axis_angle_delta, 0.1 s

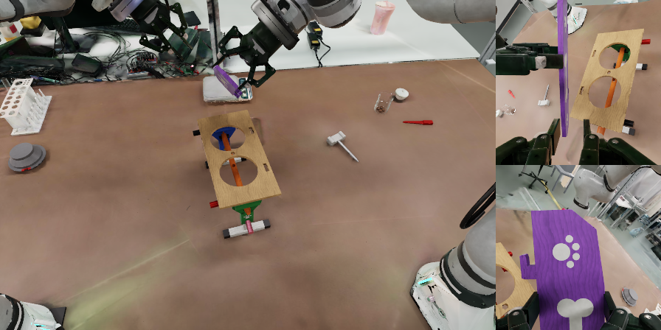R 427 -7 391, -43 77 -48, 52 64 56, 72. L 526 89 412, -33 -61 -72, -44 77 -45, 30. Camera -202 3 857, 62 -6 -79, -10 -99 0

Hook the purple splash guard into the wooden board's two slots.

right position: 1.1 1.8 0.4; rotation: -0.06 0.98 -0.19 2.1; gripper: 3.2
left position: 0.0 0.0 0.0; rotation: 0.27 -0.92 0.26 0.1; gripper: 3.0
